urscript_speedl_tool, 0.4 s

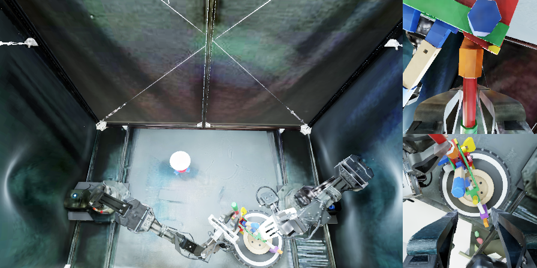R 271 952 82, -13 99 9, 90 8 44, 42. L 174 1056 143, 70 11 70, -68 40 61, 12. Camera 1238, 2 90 44, 100 -2 0

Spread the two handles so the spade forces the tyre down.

speedl(in_tool([0.026, 0.059, -0.026, -0.06, -0.39, 1.37]), a=5) # right
rq_move(87) # right
speedl(in_tool([0.000, -0.001, 0.000, 0.00, 0.00, 0.00]), a=5) # left
rq_move(255) # left
